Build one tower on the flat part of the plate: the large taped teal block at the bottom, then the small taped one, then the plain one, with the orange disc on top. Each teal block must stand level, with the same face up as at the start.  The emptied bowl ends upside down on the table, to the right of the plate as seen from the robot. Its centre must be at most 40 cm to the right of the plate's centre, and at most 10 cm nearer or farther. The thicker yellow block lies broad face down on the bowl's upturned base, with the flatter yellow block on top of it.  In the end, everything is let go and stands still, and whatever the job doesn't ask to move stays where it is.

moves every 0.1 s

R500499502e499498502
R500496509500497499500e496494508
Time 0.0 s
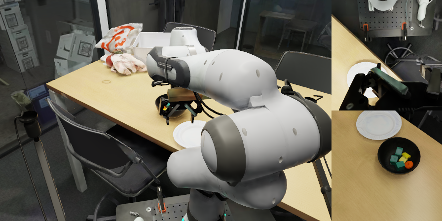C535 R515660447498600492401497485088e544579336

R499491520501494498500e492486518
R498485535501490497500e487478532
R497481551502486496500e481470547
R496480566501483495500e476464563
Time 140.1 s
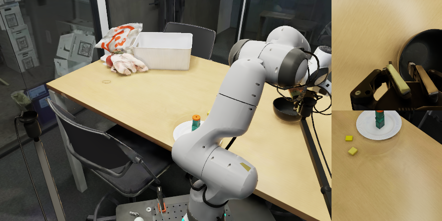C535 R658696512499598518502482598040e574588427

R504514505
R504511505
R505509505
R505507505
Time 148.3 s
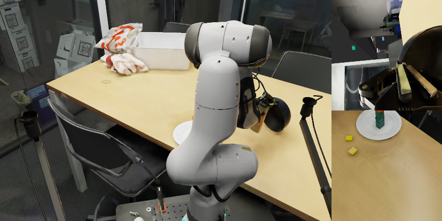C535 R627671507591505542493600503004e541570417

R493486511498489482496
R494490512501493485496
R495492514503495487496
R495493515505496489496
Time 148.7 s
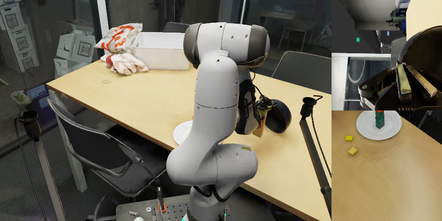C535 R625672505588498547503600499004e540571419

R497493517505496491496
R498495516505496492496
R499497516506497492496
R498500515506497492496
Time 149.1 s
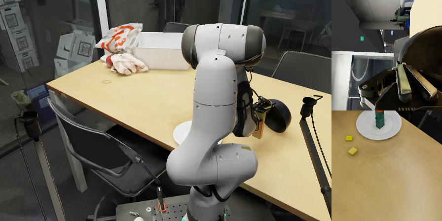C535 R624673506588493547507600501004e539573422

R498501515505497493496
R499501515504497495496
R500500515504498496496
R500500515504498497496
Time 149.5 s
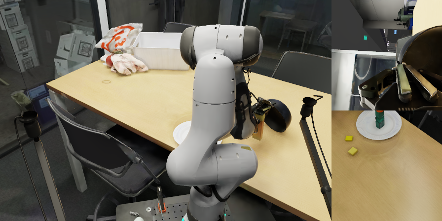C535 R624673506587489548511599503004e539574425

R500500515503498497496
R500500515503498498496
R500499515503498498496
R501499513502499498496
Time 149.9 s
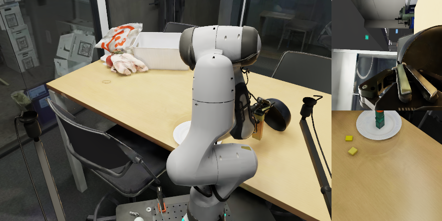C535 R624673508586487549512599505004e538576427

R501499509
R501498505
R501498502
R501498500
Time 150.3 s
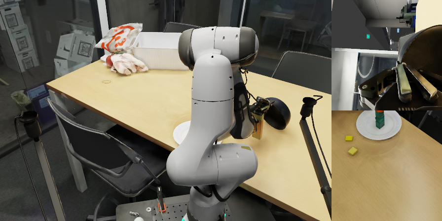C535 R624673510586486549513599505004e538577429

R500498499
R500498499
R500498499
R500498499
R500498499
R500498499
R500498499
R500498499
R500498499
R500498499
R500498499
R500498499
R500498499
R500498499
R496499497
R492501495
R488503492
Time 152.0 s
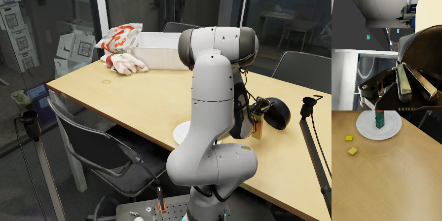C535 R624673509586486548513599506004e538577429

R484505490
R482507488
R481508488499499501496
R485507489
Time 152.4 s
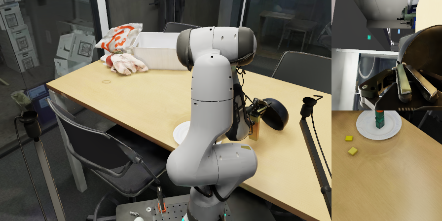C535 R620674508586485548514599506004e536577429

R486509489
R487510489499499503496
R487511489498499503496
R488511490498499504496
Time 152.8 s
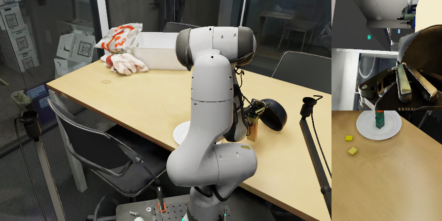C535 R618674507586485548514599506004e536576428

R488512489498499504496
R487514489498499504496
R487515488497499504496
R488515489497499504496
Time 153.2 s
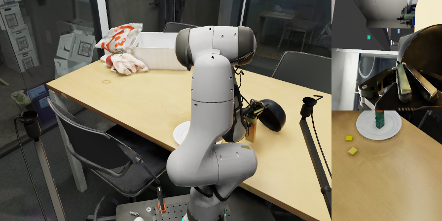C535 R616674506586485548513599506004e536576427

R490515490497499504496
R491515491497499504496
R492515492497499504496
R493515492497499504496
